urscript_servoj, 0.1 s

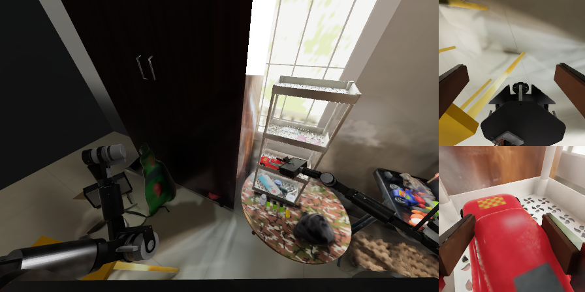R joints 146 -51 -157 -66 114 15 -51, 791 -356 300, 76 55 -35, 58 -81 0, 58. L joints -117 -109 86 -114 33 143 -21, 474 469 335, -10 1 -99, 66 -75 -8, 74. Torso joints 440. Base. Camera 131 0 966, 78 1 -63, 0 -100 -2
servoj([2.5535, -0.8865, -2.7462, -1.1521, 1.9880, 0.2668, -0.8855]) # right
rq_move(56) # right
servoj([-2.0364, -1.9042, 1.4941, -1.9945, 0.5697, 2.4881, -0.3737]) # left
rq_move(0) # left
set_torso([0.440])
set_base([0.000, 0.000, 0.0000])

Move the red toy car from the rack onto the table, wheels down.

servoj([2.4906, -0.9061, -2.6111, -1.1294, 1.9048, 0.3347, -0.8878]) # right
rq_move(198) # right
set_base([0.000, 0.000, -0.0006])
